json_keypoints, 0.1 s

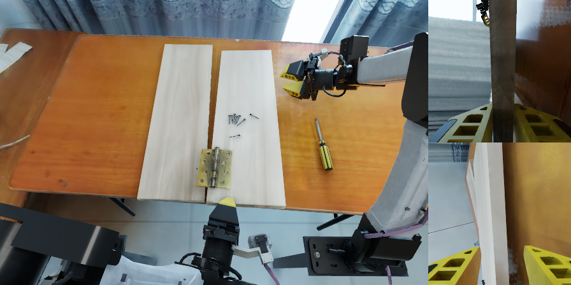R 473 -209 57, 35 83 -43, -18 -39 -90, 41. L 95 -31 88, 96 -24 -15, -17 -6 -98, 18. Camera -32 -1 620, 46 1 -89, 1 -100 0
{"right": {"points": [431.4, -308.5, 108.0, 478.8, -196.7, 84.0, 468.0, -220.4, 29.0]}, "left": {"points": [-20.2, -1.7, 105.2, 91.7, -32.1, 69.2, 98.0, -29.7, 106.1]}}

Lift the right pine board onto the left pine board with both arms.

{"right": {"points": [431.4, -308.5, 108.0, 478.7, -196.9, 83.5, 468.1, -220.3, 29.5]}, "left": {"points": [-19.7, -0.4, 105.6, 94.3, -29.5, 79.6, 97.3, -28.2, 99.4]}}
